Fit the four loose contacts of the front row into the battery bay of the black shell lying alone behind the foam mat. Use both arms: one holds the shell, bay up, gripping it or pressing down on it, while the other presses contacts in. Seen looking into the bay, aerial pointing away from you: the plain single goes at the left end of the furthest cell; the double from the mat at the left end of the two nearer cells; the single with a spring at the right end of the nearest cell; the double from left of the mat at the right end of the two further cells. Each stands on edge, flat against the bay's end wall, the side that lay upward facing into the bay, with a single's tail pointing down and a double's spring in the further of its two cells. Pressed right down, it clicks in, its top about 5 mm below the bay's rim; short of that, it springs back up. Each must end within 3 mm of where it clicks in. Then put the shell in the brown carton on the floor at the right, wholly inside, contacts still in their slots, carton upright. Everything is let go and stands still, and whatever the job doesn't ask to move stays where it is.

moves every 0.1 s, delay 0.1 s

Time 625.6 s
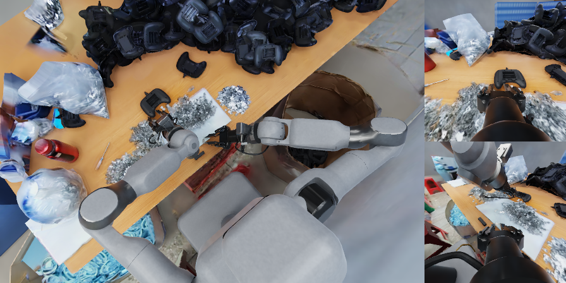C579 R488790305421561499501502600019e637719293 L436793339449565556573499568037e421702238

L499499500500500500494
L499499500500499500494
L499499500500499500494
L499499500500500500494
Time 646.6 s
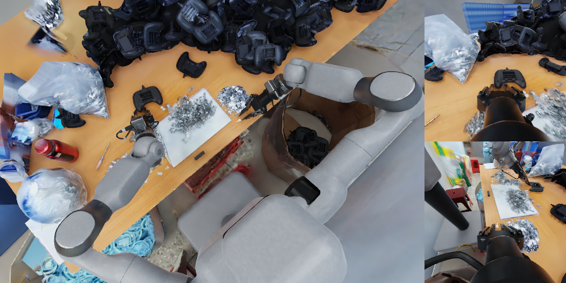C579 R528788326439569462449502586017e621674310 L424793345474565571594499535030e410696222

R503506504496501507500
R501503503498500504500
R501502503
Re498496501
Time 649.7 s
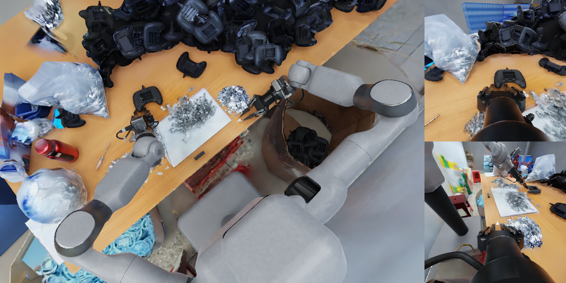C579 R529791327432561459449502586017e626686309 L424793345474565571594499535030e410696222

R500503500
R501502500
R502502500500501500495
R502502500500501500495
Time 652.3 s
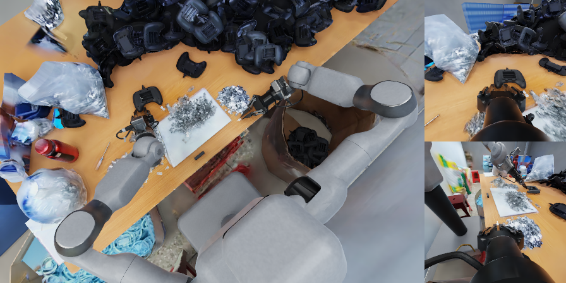C579 R528792327432561460450501587007e626686309 L424793345474565571594499535030e410696222

R489477504512492503500
R484476504520486505500
R481478503524483506500
R481483503526480506500
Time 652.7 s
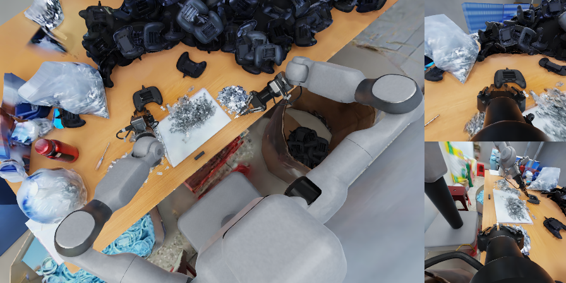C579 R525784329435567464439481577007e623677309 L424793345474565571594499535030e410696222

R480486502525479506500e510508494
R478486503525479507500e514518494
R477486504525478507500
R478487504525477506500
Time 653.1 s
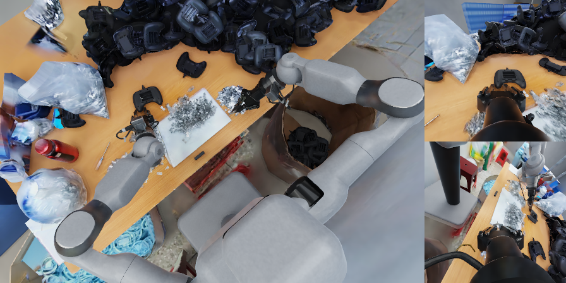C579 R520782331440574471423456546007e625677308 L424793345474565571594499535030e410696222

R477488504524477506500
R478491502523477504500e498514505
R479492503523476503500e490499509
R478493502522476503500
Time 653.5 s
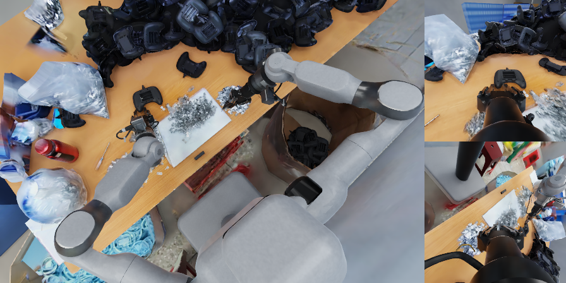C579 R512779336444581481419442492007e625683309 L424793345474565571594499535030e410696222

R479494502522475502500
R479495502521474502500
R478495503521474501500
R478496503521474500500
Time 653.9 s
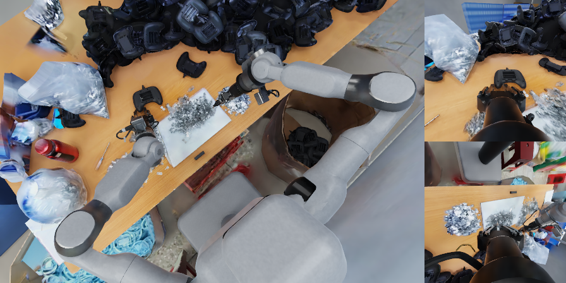C579 R503777341447584488434451444007e617677314 L424793345474565571594499535030e410696222

R476496504520474500500e469474512
R476496504520474500500e465471510
R476497507520473499500
R475499507519473499500
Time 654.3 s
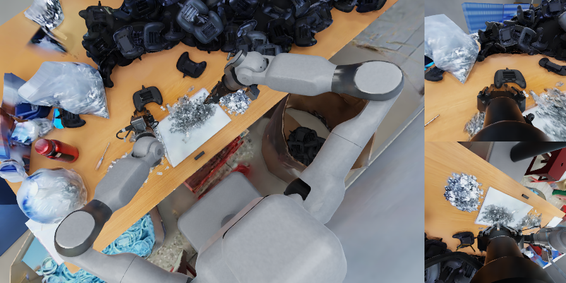C579 R492775345450587495464474410007e604667319 L424793345474565571594499535030e410696222

R471498509518473499500
R469498508518472499500e454477506
R461498511517472500500e448481506
R458500513516472499500
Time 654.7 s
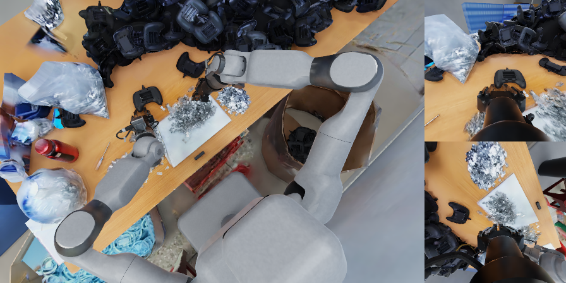C579 R478773349452588499505502400007e587660323 L424793345474565571594499535030e410696222

R450502516510479501500
R442502517503487503500
R441506520497494504500
R441507520494498505500
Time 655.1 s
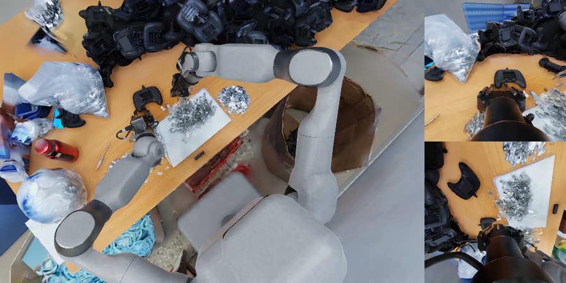C579 R455774354451587494533512406007e564661326 L424793345474565571594499535030e410696222

R445511519492499506500e456541511
R447514517492499506500e457547508
R458519515494500505500
R466518510495500504500
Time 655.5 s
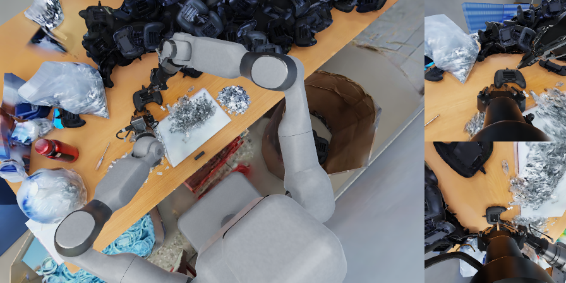C579 R433780359445581482536504407007e545676329 L424793345474565571594499535030e410696222

R480516507497500502500
R488513505
R494506502
R497501500
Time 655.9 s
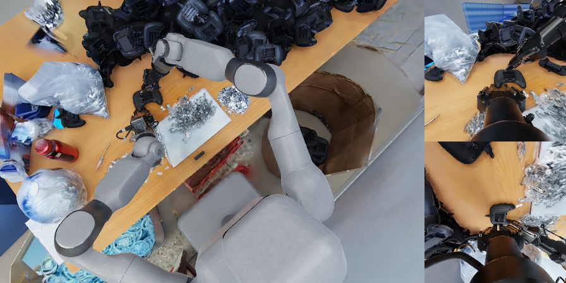C579 R425786360443579479536501407007e536685329 L424793345474565571594499535030e410696222

hold
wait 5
R499502500503502502500
R498505500506503504500
R501504496504501502500
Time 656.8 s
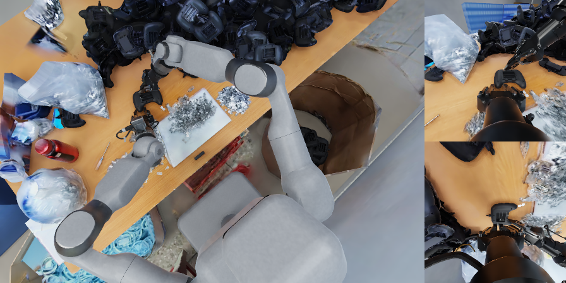C579 R424787361440578483534506406007e537685329 L424793345474565571594499535030e410696222

R502504496504500501500
R501503500506500502500
R502505499504499501500
R501505498
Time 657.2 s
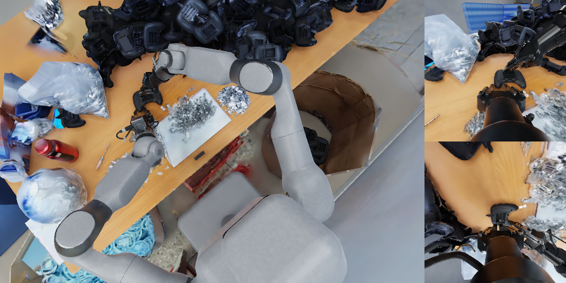C579 R423788361438577489533512406007e540683330 L424793345474565571594499535030e410696222

R499504500
R498505500
R499505501
R500506502
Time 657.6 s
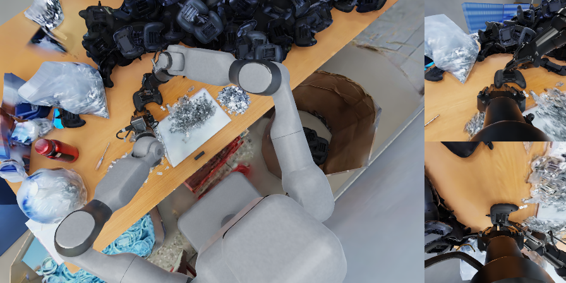C579 R422789360437577489533514407007e539684330 L424793345474565571594499535030e410696222

R502508501
R500500500
R500500500500500500500
hold
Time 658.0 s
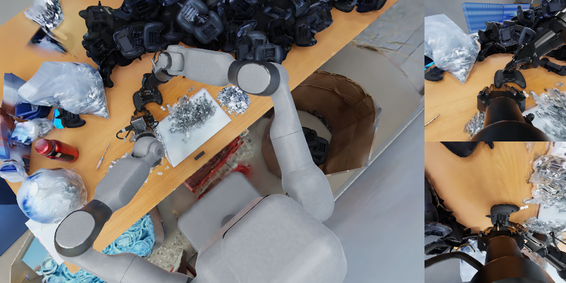C579 R422790360438577489533513407004e539684330 L424793345474565571594499535030e410696222

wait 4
R501500501
R502500501
R502500501
hold
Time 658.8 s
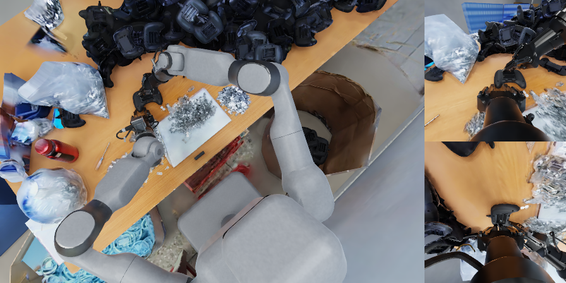C579 R422789361437577489533514407004e539684330 L424793345474565571594499535030e410696222

hold
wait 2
R501498501500500500512
R501497502500500500512
R500498502499500499508
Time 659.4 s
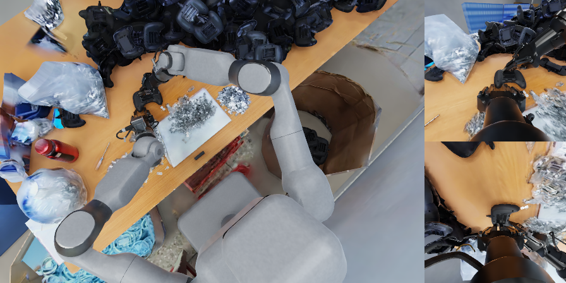C579 R422789361437577489533514407010e539684330 L424793345474565571594499535030e410696222

R500499501498500499500
R499499501497501499500
R499501500496500498500
R498501500497500498500
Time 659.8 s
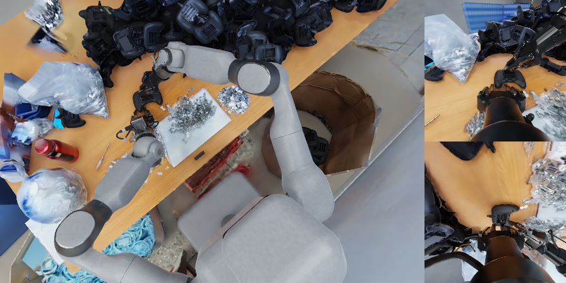C579 R423789361439578486534510406015e538685330 L424793345474565571594499535030e410696222

R497500501498501498500
R498500500497501498500
R498500500497500499500
R499501501497500499500
